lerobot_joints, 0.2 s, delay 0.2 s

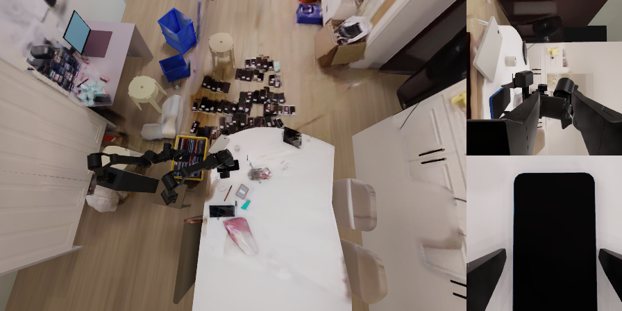R joints -40 113 72 -28 9 25, 312 -524 15, 16 -34 -93, -91 -41 -1, 85. L joints -58 120 57 64 0 -90, 295 -244 149, 54 -84 0, -1 0 100, 30. Camera 110 -617 1182, 24 6 -97, 28 -96 1
{"right_j1.pos": -39.8, "right_j2.pos": 113.2, "right_j3.pos": 71.7, "right_j4.pos": -28.3, "right_j5.pos": 9.4, "right_j6.pos": 24.8, "right_grip.pos": 99, "left_j1.pos": -58.2, "left_j2.pos": 120.4, "left_j3.pos": 57.0, "left_j4.pos": 63.8, "left_j5.pos": -0.5, "left_j6.pos": -89.6, "left_grip.pos": 35}

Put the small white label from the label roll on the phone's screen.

{"right_j1.pos": -39.9, "right_j2.pos": 112.1, "right_j3.pos": 72.9, "right_j4.pos": -30.8, "right_j5.pos": 9.4, "right_j6.pos": 24.8, "right_grip.pos": 99, "left_j1.pos": -58.2, "left_j2.pos": 120.4, "left_j3.pos": 57.0, "left_j4.pos": 63.8, "left_j5.pos": -0.5, "left_j6.pos": -89.6, "left_grip.pos": 35}
